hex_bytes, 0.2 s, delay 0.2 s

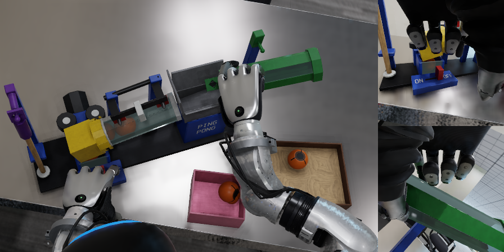R 154 681 440, 11 74 67, 27 62 -73, 46, tips 8 -74 140, 8 -138 138, 15 -88 86, 26 -93 78, 38 -100 70. L -58 786 263, 41 91 11, -9 -7 99, 64, tips -2 65 132, -2 151 131, 11 95 81, 26 99 78, 41 103 69. Camera 865, 8 89 46, 100 -9 0

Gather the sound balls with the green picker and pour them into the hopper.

8088077FD8037DD822FFF8008008008008008008008008008008008008008008008008008008008008004627FC7F47FF800800800800800800800800800800800800
